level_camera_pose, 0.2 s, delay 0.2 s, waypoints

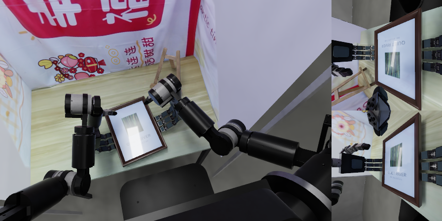R -70 923 458, -95 14 -29, -28 -82 50, 114, tips -112 -40 144, -163 -175 127, -137 -195 123, -111 -216 119. L -244 935 397, 79 37 49, 3 77 -63, 114, tips -112 42 144, -162 175 122, -136 195 119, -110 215 115. Camera 1060, 0 90 45, 100 0 0
R482731365405514471472418550114t500500500i500500500m500500500r500500500 L439734349579537549503577437114t500500500i500500500m500500500r500500500

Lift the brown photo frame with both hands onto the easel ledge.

R484722371404511475479412544114t501500500 L441723357578537550497583444114r501499501
